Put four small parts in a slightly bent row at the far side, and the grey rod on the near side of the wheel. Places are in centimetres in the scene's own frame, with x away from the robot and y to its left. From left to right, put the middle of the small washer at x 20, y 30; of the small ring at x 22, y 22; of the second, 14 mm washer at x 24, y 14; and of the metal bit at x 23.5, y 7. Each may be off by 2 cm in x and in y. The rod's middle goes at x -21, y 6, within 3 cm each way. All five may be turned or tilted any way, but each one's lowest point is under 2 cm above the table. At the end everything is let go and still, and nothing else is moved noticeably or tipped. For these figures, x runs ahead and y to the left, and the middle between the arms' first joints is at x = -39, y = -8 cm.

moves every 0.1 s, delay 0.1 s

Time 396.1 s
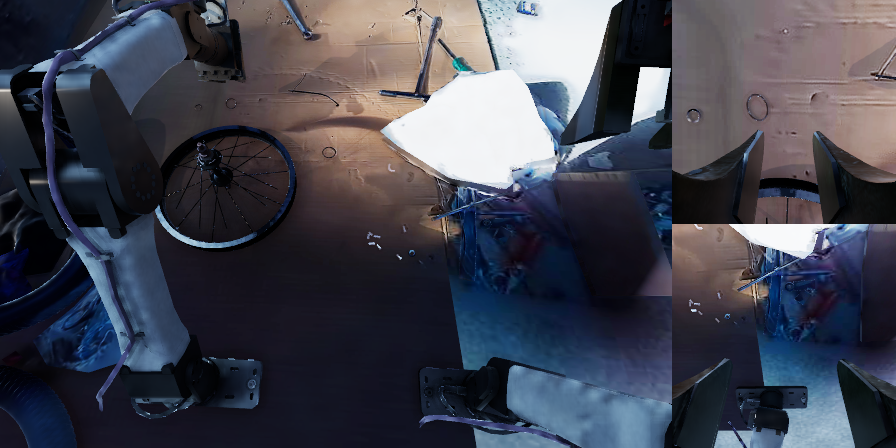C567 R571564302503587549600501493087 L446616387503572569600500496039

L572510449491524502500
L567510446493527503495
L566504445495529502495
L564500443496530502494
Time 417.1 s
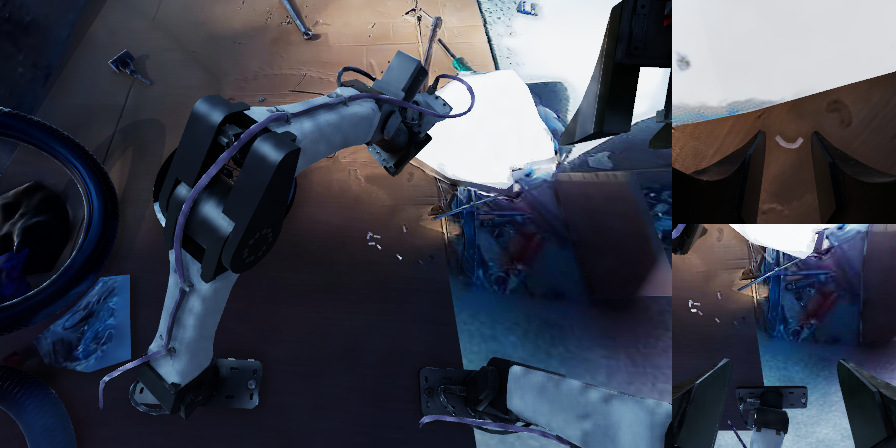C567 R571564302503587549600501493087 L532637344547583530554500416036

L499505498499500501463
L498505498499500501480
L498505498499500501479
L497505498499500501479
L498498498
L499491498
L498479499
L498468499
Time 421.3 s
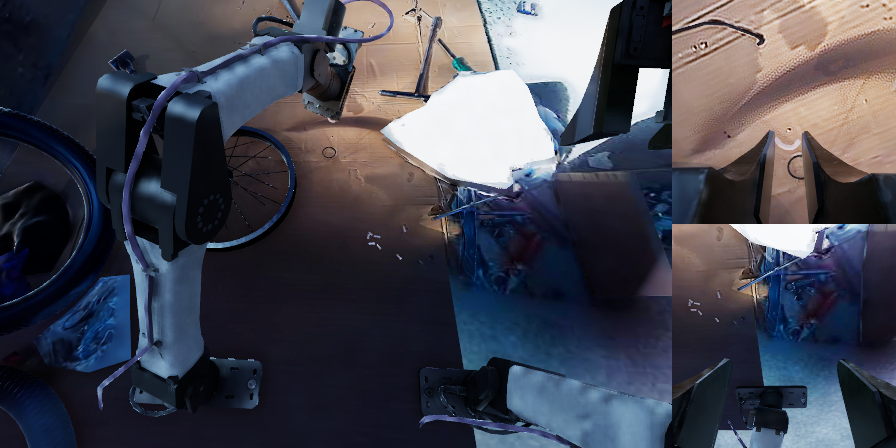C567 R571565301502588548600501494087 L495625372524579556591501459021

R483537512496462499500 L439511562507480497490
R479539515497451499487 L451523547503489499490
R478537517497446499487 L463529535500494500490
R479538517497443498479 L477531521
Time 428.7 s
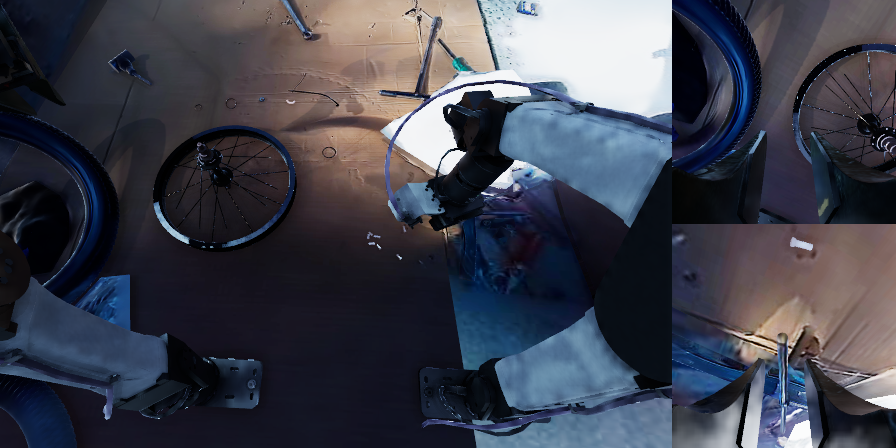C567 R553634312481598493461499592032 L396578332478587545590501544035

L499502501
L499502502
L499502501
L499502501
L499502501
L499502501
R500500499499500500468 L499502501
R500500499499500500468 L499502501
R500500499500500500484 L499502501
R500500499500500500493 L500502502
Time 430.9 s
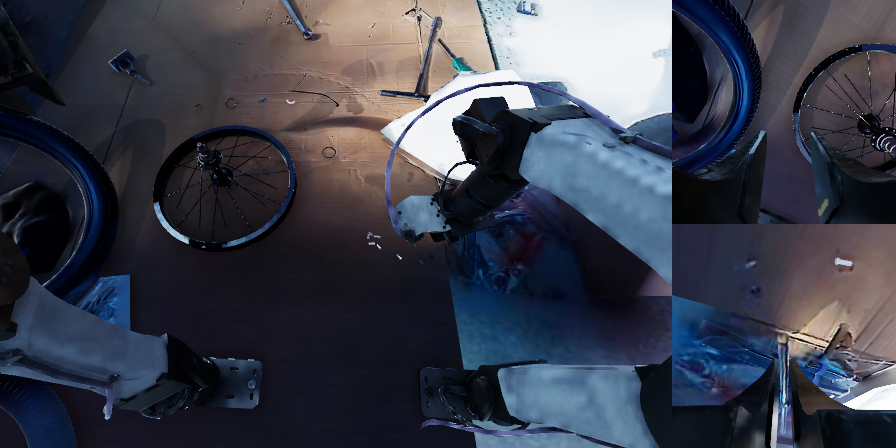C567 R551626300481598494468500595008 L396578332478587545590501544035

R499493495
R499494498
R499493499
R499493499
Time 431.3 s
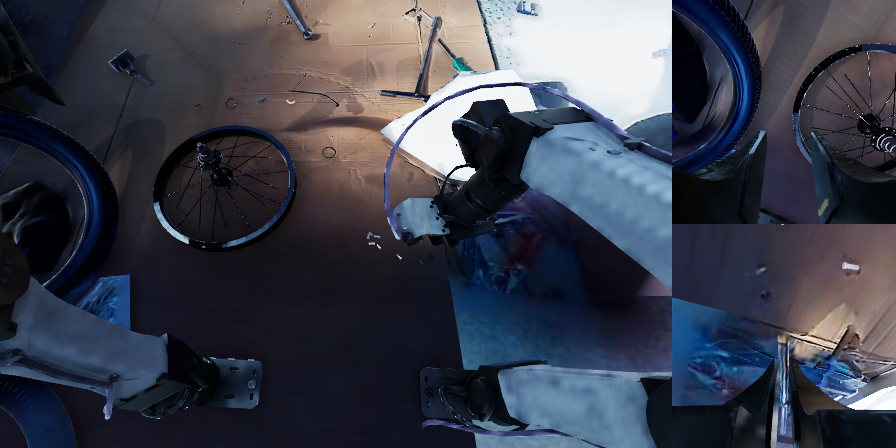C567 R551626298480598493470501595008 L396578332478587545590501544035

R499494499
R499495500
R500497500
hold
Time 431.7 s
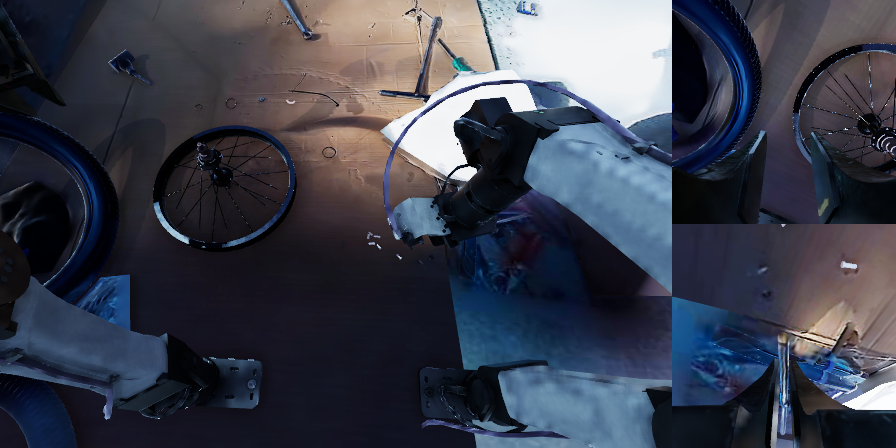C567 R550624297480598494471500596008 L396579332478587544590501544035

hold
R491499500
R481497498501501499493
R459496495501503498493
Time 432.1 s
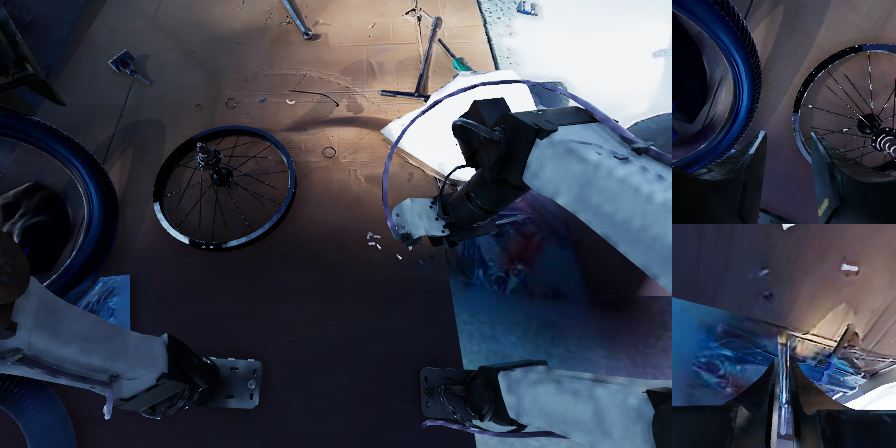C567 R549624297481598494470500595008 L396579332478587544590501544035

R444494492502506497493
R430495492503511495493
R424495496505515494493
R420497503507519493493
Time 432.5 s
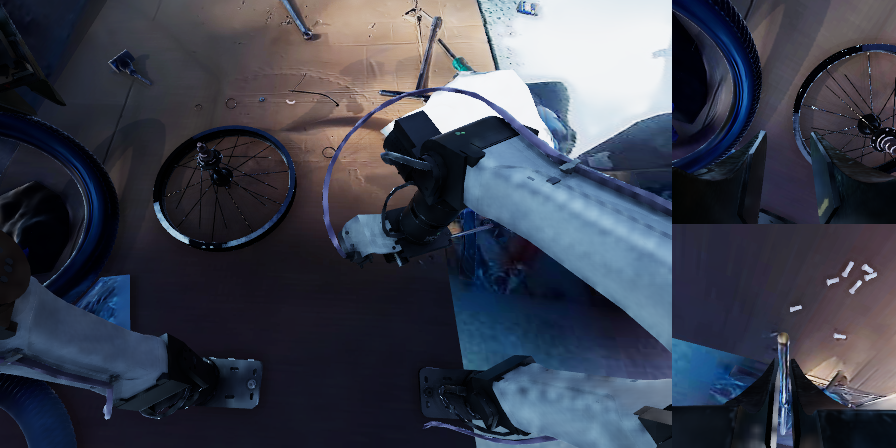C567 R529623290484598491468504595008 L396579332478587545590501544035

R419503505506522492493
R418507504506522492493
R418508503507522492493
R418508500506520493493
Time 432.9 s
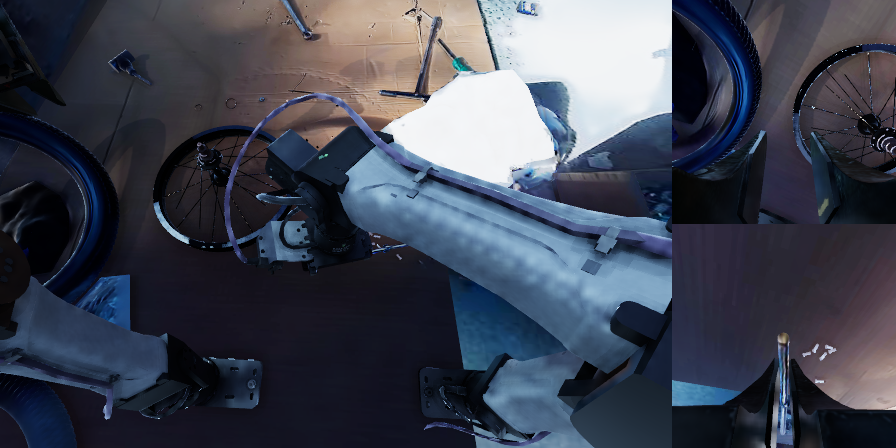C567 R498622286490599495480503598008 L396579332478587545590501544035

R419508497505518493493
R423510494503514493493
R426512492502511493493
R437520491502508493493
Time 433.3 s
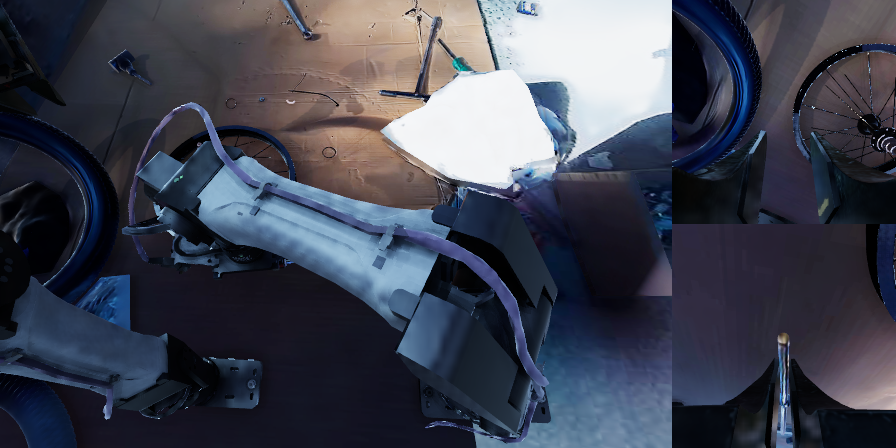C567 R471623284491600498490501599008 L396579332478587545590501544035

R446526492501507493493
R469532495501505492493
R485534499501504493493
R501530502501503492493
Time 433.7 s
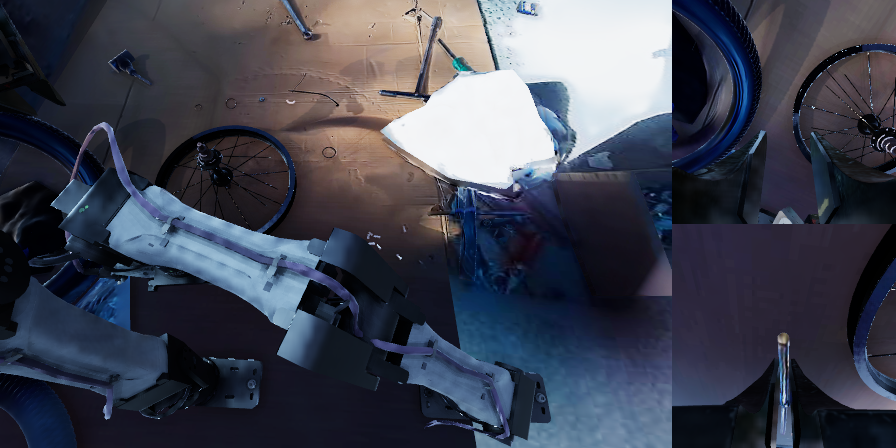C567 R451628280491600499493501600008 L396579332478587545590501544035

R503524506502503495493
R501523507503502496493
R500524507503501497493
R500523508503501497493
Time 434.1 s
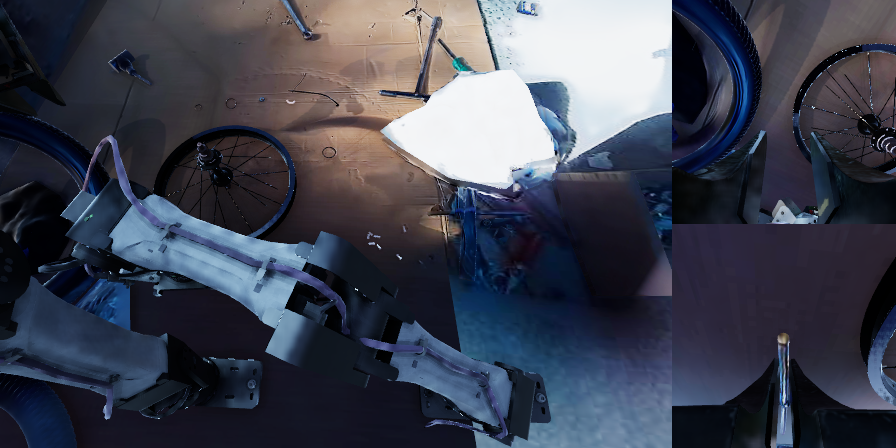C567 R452632279495600497496502600008 L396579332478587545590501544035

R498522508503500498493
R497519509504500499493
R497519509504500499493
R497519509504500499493
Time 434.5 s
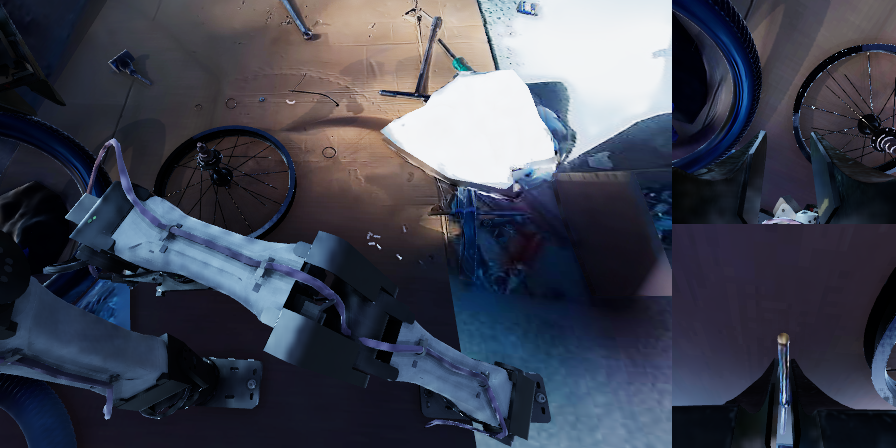C567 R452633279496600497496503600008 L396579332478587545590501544035

R496516509504500499493
R497515507
R499513505
R499507503
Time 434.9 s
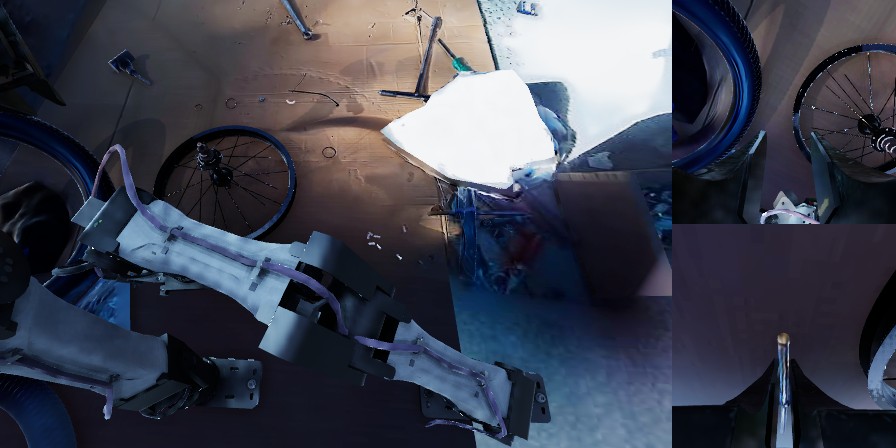C567 R452636280497600500496500600008 L396579332478587545590501544035

R499502501
hold
hold
R500499499499500500525
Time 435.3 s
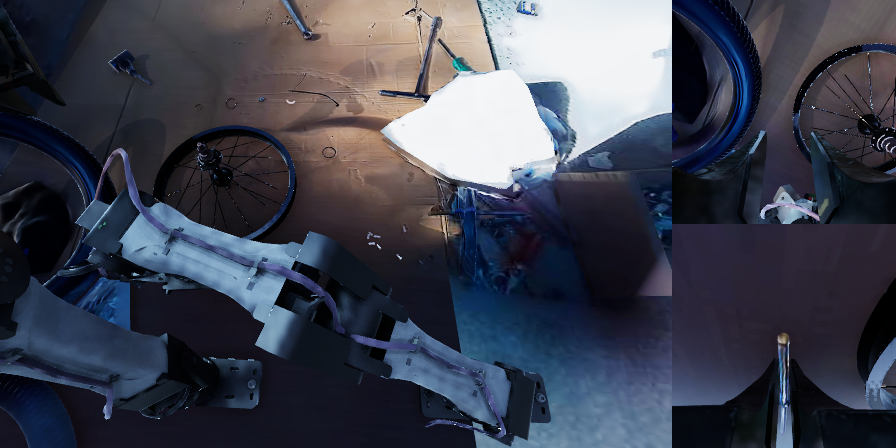C567 R452637281497600501496499600008 L396579332478587545590501544035

R500499499499500500525
R500499499499500500521
hold
hold
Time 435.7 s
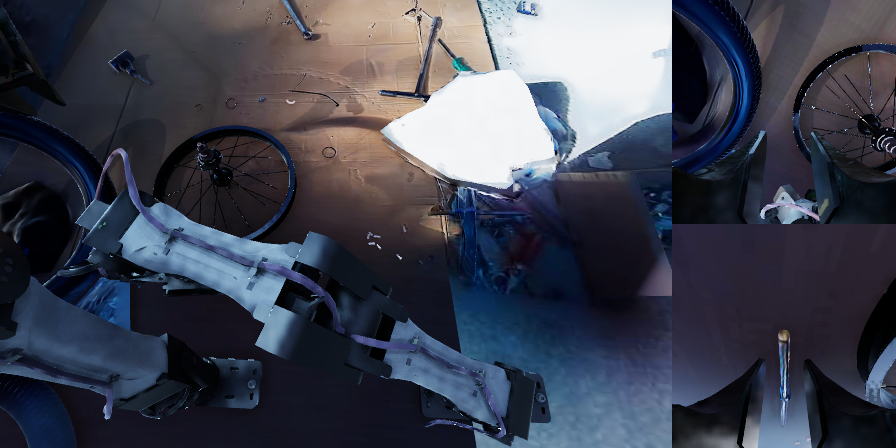C567 R452637281497600501496499600032 L396579332478587545590501544035

hold
hold
R501491500
R502483499
R506464499499500505507
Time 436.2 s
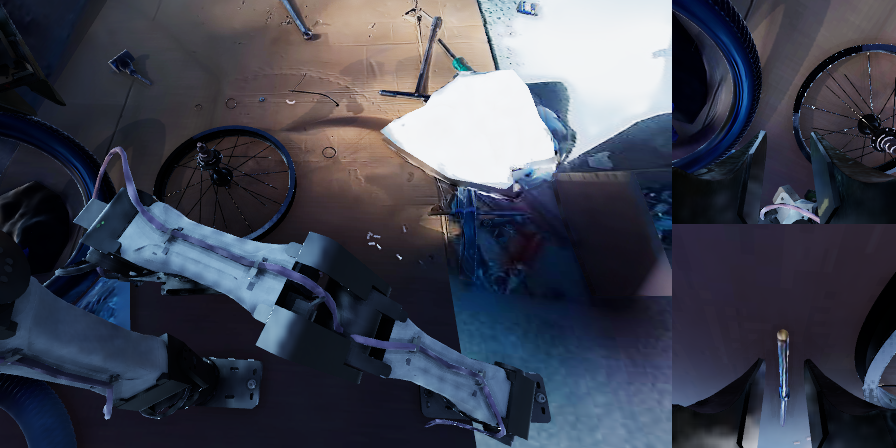C567 R451636281496600501496499600032 L396579332478587545590501544035

R512450499499500509507
R519439497498500515515
R516424499499500524511
R508431503501499525507
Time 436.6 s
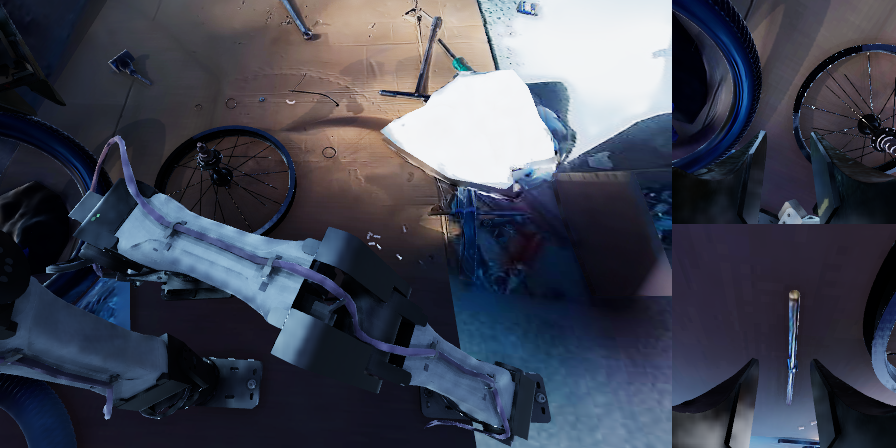C567 R457628279495600499497501600046 L396579332478587545590501544035

R499446505501499523500
R493472503501498515500
R494490500499497509500
R495494500500497507500
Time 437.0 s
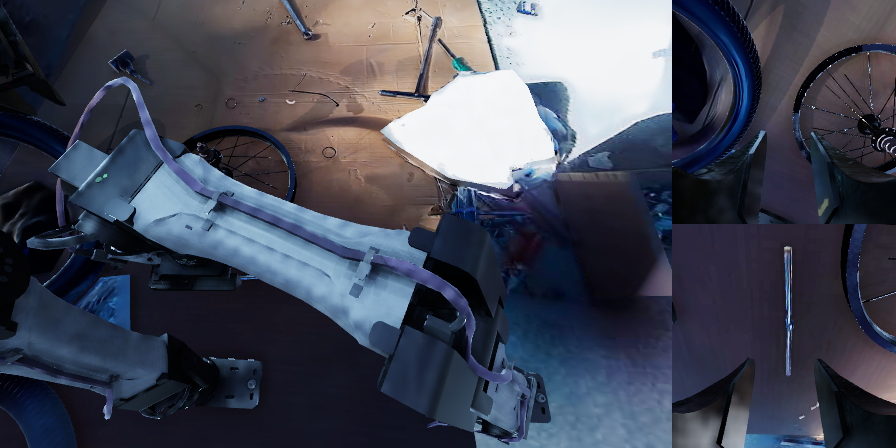C567 R459613280479598500498499600049 L396579332478587545590501544035

R495492501500498507500
R495491502500498507500
R495490502501498507500
R496489502501499506500
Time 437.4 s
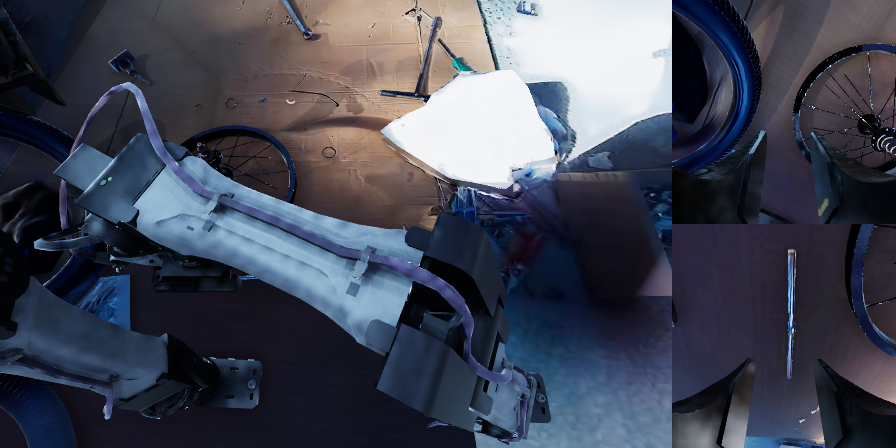C567 R459615280478598499497501600049 L396579332478587545590501544035

R497489502501499505500
R497491501501500504500
R499495501
hold
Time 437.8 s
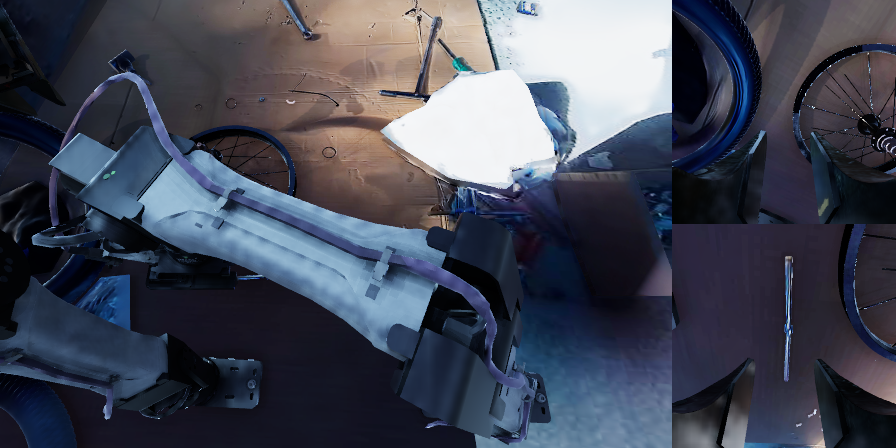C567 R458612280473596500496499600049 L396579332478587545590501544035

R501502500
R501503500
R501503500
R501502500
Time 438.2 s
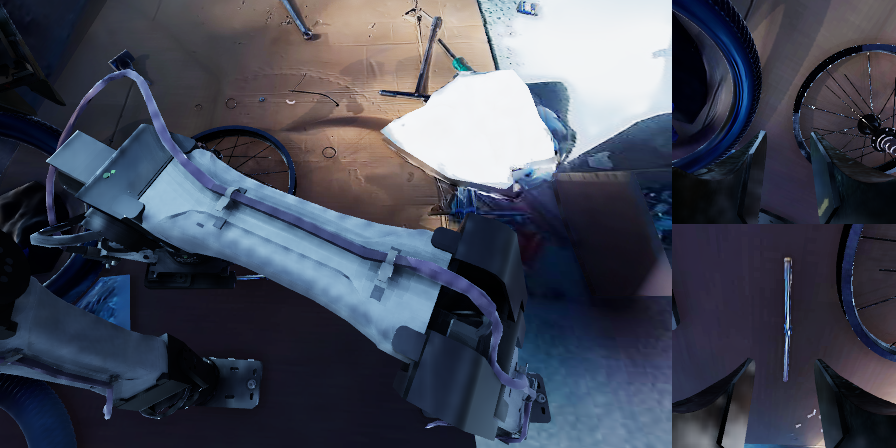C567 R458611280473596500496499600049 L396579332478587545590501544035

R501502500
hold
hold
hold
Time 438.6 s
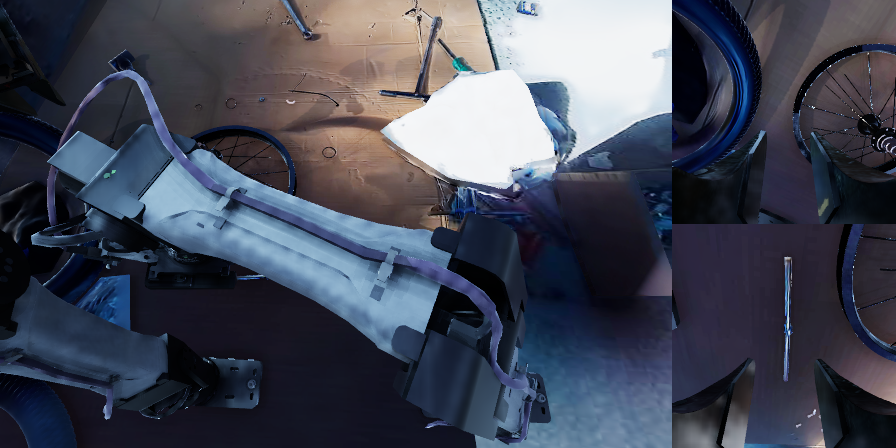C567 R458611280473596500496499600049 L396579332478587545590501544035

hold
hold
hold
hold
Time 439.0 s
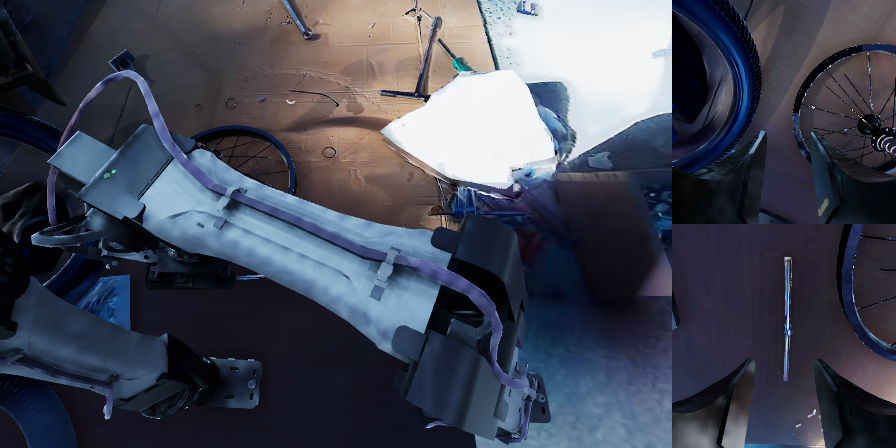C567 R458611280473596500496499600049 L396579332478587545590501544035

done
